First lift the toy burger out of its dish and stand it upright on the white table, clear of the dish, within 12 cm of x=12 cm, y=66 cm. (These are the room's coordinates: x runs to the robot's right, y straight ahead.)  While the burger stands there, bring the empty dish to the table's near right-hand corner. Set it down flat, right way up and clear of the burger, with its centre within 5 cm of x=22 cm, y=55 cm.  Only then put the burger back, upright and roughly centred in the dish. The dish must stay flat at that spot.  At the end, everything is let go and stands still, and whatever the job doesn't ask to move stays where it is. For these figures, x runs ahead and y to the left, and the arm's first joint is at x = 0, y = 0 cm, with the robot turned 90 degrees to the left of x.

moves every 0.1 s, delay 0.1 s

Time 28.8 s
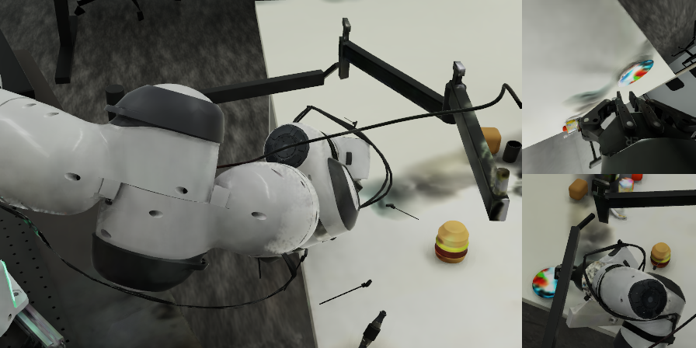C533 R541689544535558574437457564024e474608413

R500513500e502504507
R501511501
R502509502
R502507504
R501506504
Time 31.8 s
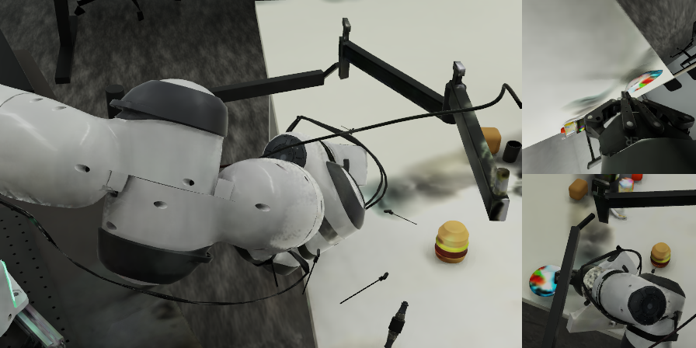C533 R540690545534557575435457563004e475607416

R503490497
R502494498
R503496498
R503497498
R503496498
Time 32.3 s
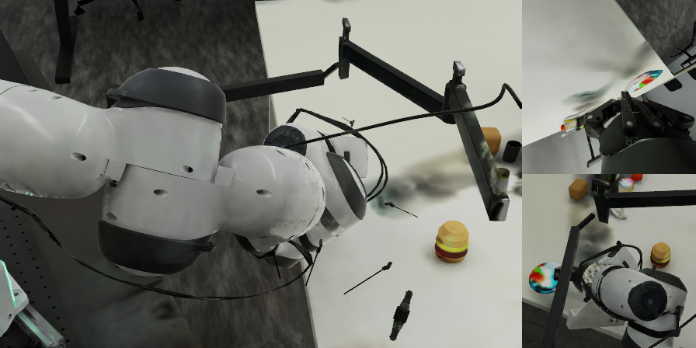C533 R540688544535558574435458563004e475604415

R502496499
R502497500
R501498500
hold
hold
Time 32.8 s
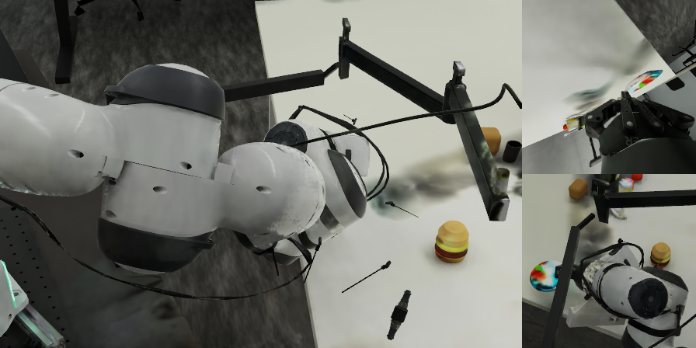C533 R541687544535558573437457564004e475603415

hold
hold
R502501490
R503501480500501500495
R505500466500503501495
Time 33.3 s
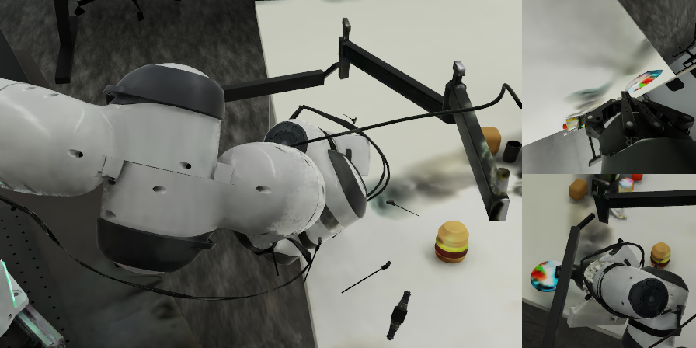C533 R541687543535558573436458564004e474603414

R505500456500503501495
R504500456500503500495
R502500454500502500495
R501500454500502500495
R500500456
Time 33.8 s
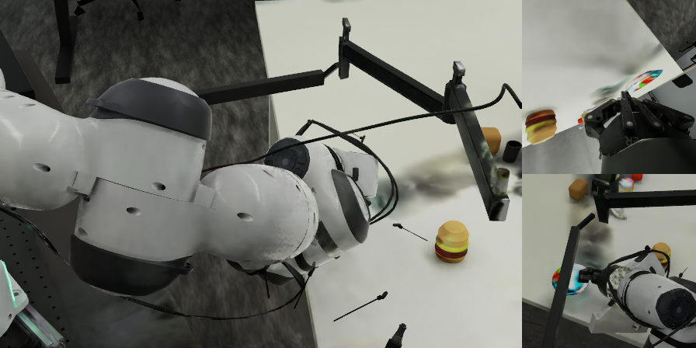C533 R545687528539559571441457568004e470602404

R500499455501501499495
R500499454500501499495e486490476
R500499456500501499495
R499499455501501499495
R500499454501501500495
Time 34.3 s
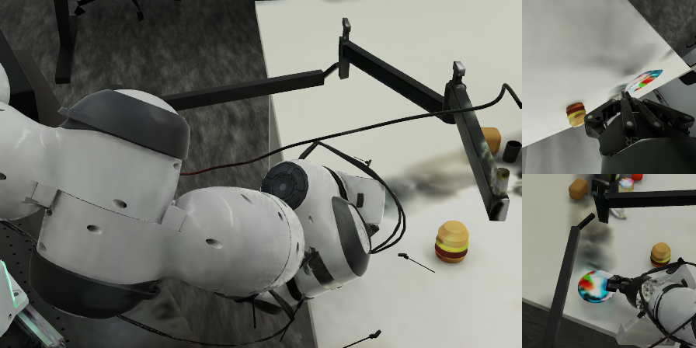C533 R547687510543559568444458572004e464600394

R500499456501501500495
R501499456501501500495
R502498455500501500495
R502497457500501500495
R502497456500501500495
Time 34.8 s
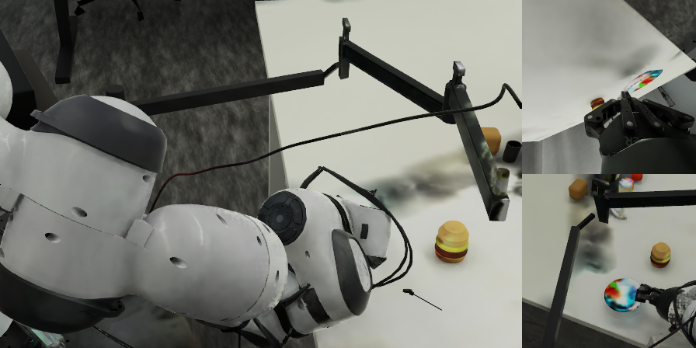C533 R548687493547558566448458574004e459597387

R503497455501501500495
R503498457501502500495
R505498455
R506498455501502500495
R507498457501502500495
